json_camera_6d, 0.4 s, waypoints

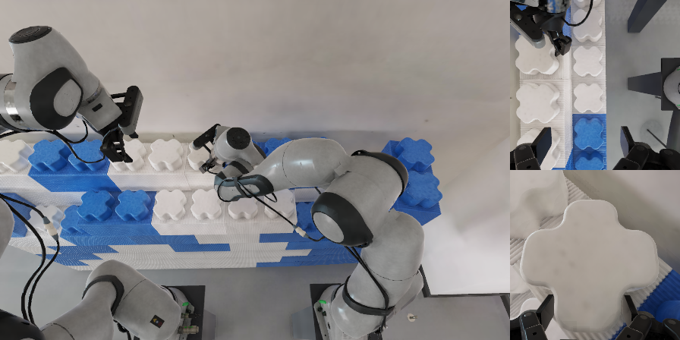R -169 -31 1114, -35 16 92, 69 -62 37, 78. L -341 -59 779, 12 50 86, 1 87 -50, 78. Camera 2019, 2 -51 -86
{"right": {"position": [-0.169, -0.031, 1.114], "rotation": [-0.632, -0.767, -0.108, 0.689, -0.620, 0.375], "gripper": 0.078}, "left": {"position": [-0.341, -0.059, 0.779], "rotation": [0.993, -0.072, -0.098, 0.013, 0.865, -0.501], "gripper": 0.078}}

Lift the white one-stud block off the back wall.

{"right": {"position": [-0.168, -0.031, 1.111], "rotation": [-0.631, -0.768, -0.109, 0.690, -0.620, 0.374], "gripper": 0.078}, "left": {"position": [-0.341, -0.058, 0.779], "rotation": [0.993, -0.070, -0.099, 0.011, 0.864, -0.503], "gripper": 0.078}}
